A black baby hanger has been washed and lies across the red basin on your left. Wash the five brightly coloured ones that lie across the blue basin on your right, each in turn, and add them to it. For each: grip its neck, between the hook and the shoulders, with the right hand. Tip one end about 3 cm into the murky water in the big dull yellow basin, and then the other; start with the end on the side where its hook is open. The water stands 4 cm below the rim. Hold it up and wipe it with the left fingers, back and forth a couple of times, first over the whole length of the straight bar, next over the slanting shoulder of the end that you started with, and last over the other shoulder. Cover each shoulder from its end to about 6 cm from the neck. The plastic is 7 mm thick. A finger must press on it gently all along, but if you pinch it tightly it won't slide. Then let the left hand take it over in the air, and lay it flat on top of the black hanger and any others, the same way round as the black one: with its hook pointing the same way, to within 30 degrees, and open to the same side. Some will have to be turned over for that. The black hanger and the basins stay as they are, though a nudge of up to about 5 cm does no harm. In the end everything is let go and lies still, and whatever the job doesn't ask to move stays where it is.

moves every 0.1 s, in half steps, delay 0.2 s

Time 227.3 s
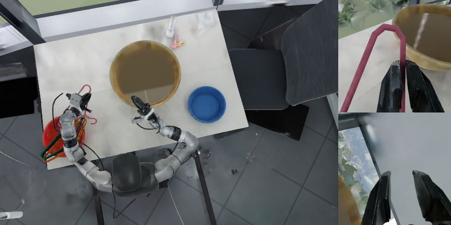C578 R456788331436460565540410484026e524810279 L399800338538541583591498459007e387800261

L466542465472496504494
L465550459468496503494
L466542463472496502494
L467548459468494503494
L466548453468494503494
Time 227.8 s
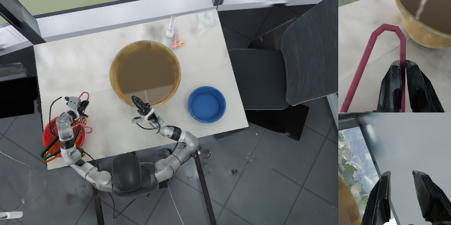C578 R456788331436460566540410484026e524810279 L393810330537560571591492460007e385797258

L465540459472494502494
L469542456472494502494
L466544455470494503494
L468540454472494502494
L477526471480494501494
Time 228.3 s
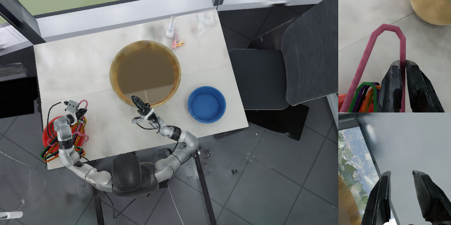C578 R456788331436460565540410484026e524810279 L388820322535575557592485464007e383796256

L478518475486494502494
L478518477486494502494
L478518475486494502494
L480516479488494502494
L481510481490494502494
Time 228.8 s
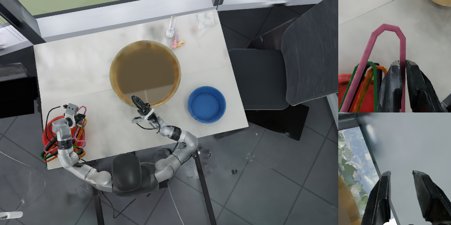C578 R456788331436460565540410484026e524810279 L385826316533583546593481467007e383795255

L483510482492494501494
L481510485492494501494
L483508484492494501494
L483510484492494501494
L484504490496494501494
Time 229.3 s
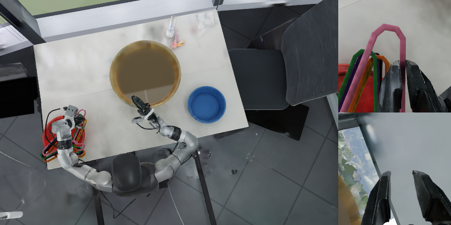C578 R456788331436460565540410484026e524810279 L383829313533586540593479470007e382795255

L487500494
L487498496
L489498498
L489498496
L489498498
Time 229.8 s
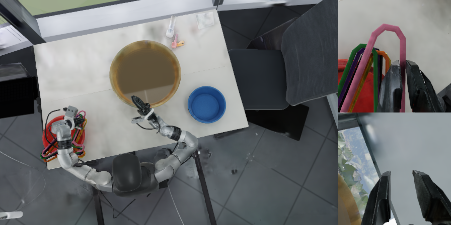C578 R456788331436460565540410484026e524810279 L383831311532587538593478471007e382795255

L491498497
L494498499
hold
hold
hold
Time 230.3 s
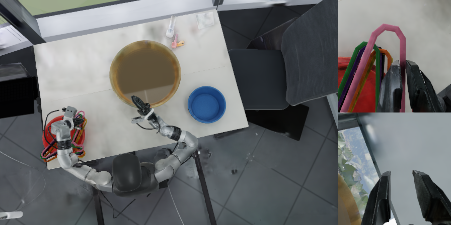C578 R456788331436460565540410484026e524810279 L382830311531587538594478472007e382795254

hold
L488508486
L475516472
L482530477
L499538492504506499494
L506534501504506499494
L509526505
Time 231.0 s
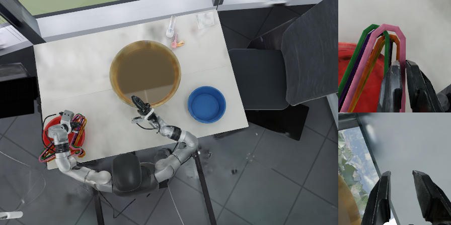C578 R456788331436460565540410484026e524810279 L377835306530588537594479475007e380796250

L509516509
L509512507
L507504505
L507502503
L507502503
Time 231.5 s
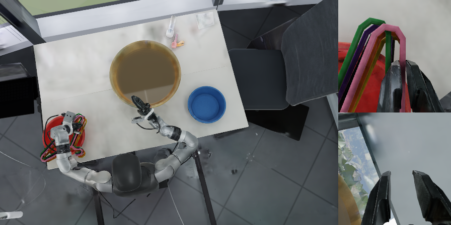C578 R456788331436460565540410484026e524810279 L377840306530587538594479472007e380799249

L507502503
L507502503500500498514
L506500501500500498505
hold
hold
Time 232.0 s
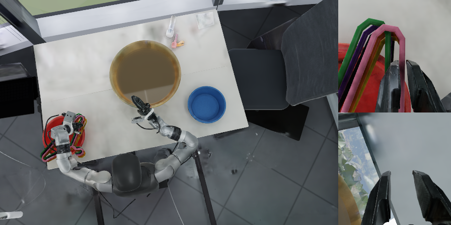C578 R456788331436460565540410484026e524810279 L377840306531587538594479472012e380799249

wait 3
L495490497
L493480491
L485450494509500493505
L482430499516500487505
L482416513527500479500
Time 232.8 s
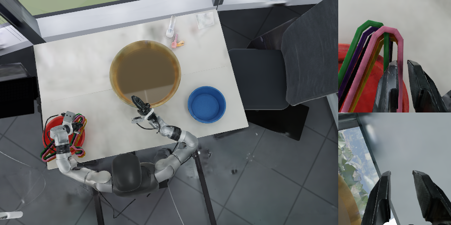C578 R456788331436460565540410484026e524810279 L377838306532586539593478472012e380798249

L483416521532498475500
L486446516522498482500
L491476506511498492500
L496498499
hold
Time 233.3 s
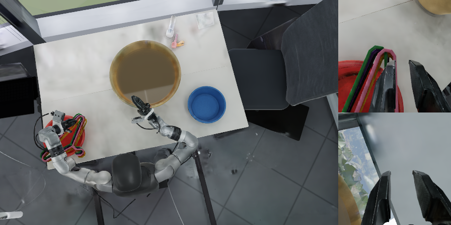C578 R456788331436460565540410484026e524810279 L375822309543573554590470468016e380794249

hold
hold
hold
hold
hold
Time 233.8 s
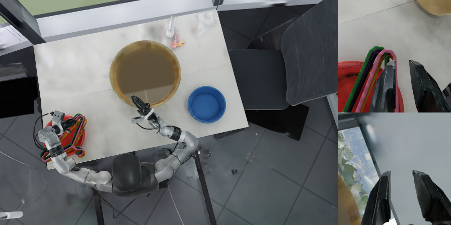C578 R456788331436460566540410484026e524810279 L374822309543572554590470468016e380794249

hold
hold
hold
hold
hold
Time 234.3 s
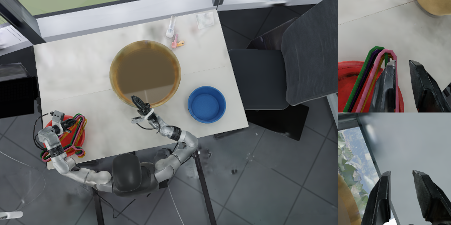C578 R456788331436460566540410484026e524810279 L374822309543572554590470468016e380794249

hold
hold
hold
hold
hold
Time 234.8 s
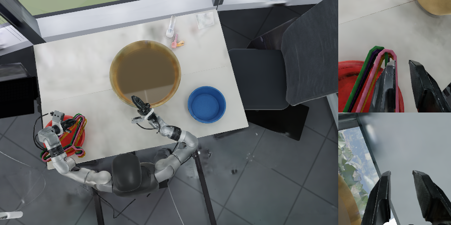C578 R456788331436460566540410484026e524810279 L374822309543572554590470468016e380794249

done
